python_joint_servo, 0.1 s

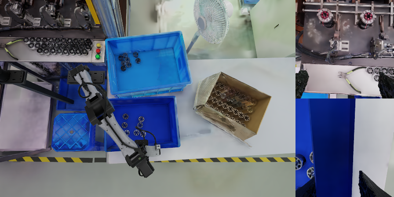R joints -144 153 128 -62 -14 -56, -392 -559 -38, 10 -22 -97, -99 -5 -9, 46. L joints 13 77 99 -84 5 11, 276 272 320, 48 1 -88, 1 -100 -1, 94. Camera -298 -542 851, 20 -4 -98, -1 -100 4
right.servo_j([-2.510, 2.670, 2.241, -1.090, -0.240, -0.981])
right.gripper.move(0.046)
left.servo_j([0.227, 1.340, 1.732, -1.461, 0.094, 0.189])
left.gripper.move(0.094)

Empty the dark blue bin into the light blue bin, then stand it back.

right.servo_j([-2.497, 2.676, 2.257, -1.085, -0.221, -0.963])
right.gripper.move(0.001)
